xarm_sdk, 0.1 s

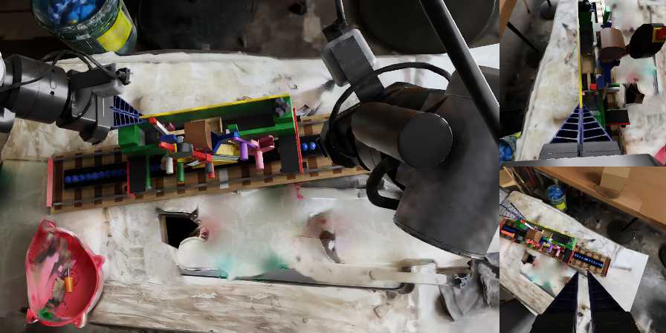R 367 -230 277, 50 29 -82, 50 -87 0, 19. L 435 125 117, 8 -57 -82, -99 -12 -1, 4. Camera 142 -205 855, 26 17 -95, 3 -99 -17
right.set_servo_cartesian([366.6, -229.6, 276.5, -179.7, -35.0, 29.8])
right.set_gripper_position(152)
left.set_servo_cartesian([435.2, 124.6, 117.4, -179.2, -35.0, -83.4])
left.set_gripper_position(35)

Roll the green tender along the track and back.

right.set_servo_cartesian([366.4, -229.4, 276.3, -179.8, -35.0, 29.8])
right.set_gripper_position(153)
left.set_servo_cartesian([431.1, 143.4, 116.4, -179.8, -34.9, -83.0])
left.set_gripper_position(0)
